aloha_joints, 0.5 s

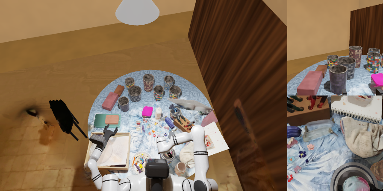R joints 96 84 -153 -103 -90 -84 339, 260 -106 171, 13 -22 -97, -85 -53 1, 57. L joints 10 -122 55 105 104 62 -120, 423 317 235, 92 -27 -28, -28 -96 1, 62. Camera -96 50 1432, 56 2 -83, 2 -100 -1
[0.174, -2.132, 0.963, 1.836, 1.821, 1.079, -2.091, 1.00, 1.670, 1.459, -2.669, -1.793, -1.567, -1.469, 5.912, 0.91]

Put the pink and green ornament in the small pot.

[0.174, -2.132, 0.963, 1.836, 1.821, 1.079, -2.091, 1.00, 1.644, 1.479, -2.696, -1.793, -1.606, -1.443, 5.919, 0.26]
